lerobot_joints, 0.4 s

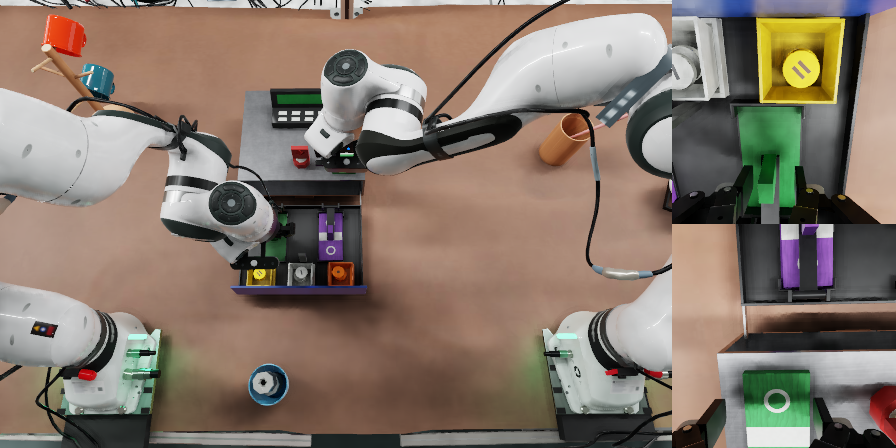R joints 15 39 45 -100 -40 126 -102, 407 5 123, 8 -2 -100, 1 100 -2, 74. L joints -11 7 -41 -155 49 162 82, 243 184 69, 19 0 -98, 1 100 0, 38. Camera -99 22 1033, 36 1 -93, 0 -100 -1
{"right_j1.pos": 15.1, "right_j2.pos": 39.0, "right_j3.pos": 45.1, "right_j4.pos": -100.2, "right_j5.pos": -39.5, "right_j6.pos": 125.7, "right_j7.pos": -101.8, "right_grip.pos": 82, "left_j1.pos": -10.9, "left_j2.pos": 6.6, "left_j3.pos": -41.1, "left_j4.pos": -155.0, "left_j5.pos": 48.7, "left_j6.pos": 161.7, "left_j7.pos": 82.4, "left_grip.pos": 43}

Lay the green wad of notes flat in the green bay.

{"right_j1.pos": 15.4, "right_j2.pos": 39.1, "right_j3.pos": 44.6, "right_j4.pos": -100.7, "right_j5.pos": -41.2, "right_j6.pos": 127.8, "right_j7.pos": -100.9, "right_grip.pos": 83, "left_j1.pos": -10.8, "left_j2.pos": 7.4, "left_j3.pos": -41.0, "left_j4.pos": -154.0, "left_j5.pos": 51.3, "left_j6.pos": 161.2, "left_j7.pos": 80.0, "left_grip.pos": 42}
